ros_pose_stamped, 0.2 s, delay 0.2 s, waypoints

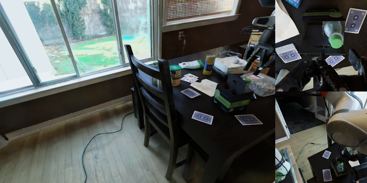R 383 -278 206, 8 25 -97, -95 31 1, 47. Camera 109 399 485, 77 -34 -54, -44 -89 -7
pose: {position: {x: 0.3835, y: -0.2780, z: 0.2064}, orientation: {x: -0.581, y: 0.804, z: 0.079, w: 0.104}}
gripper: {position: 0.0466}

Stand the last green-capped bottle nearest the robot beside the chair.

pose: {position: {x: 0.3800, y: -0.2754, z: 0.2083}, orientation: {x: -0.579, y: 0.805, z: 0.075, w: 0.108}}
gripper: {position: 0.0456}
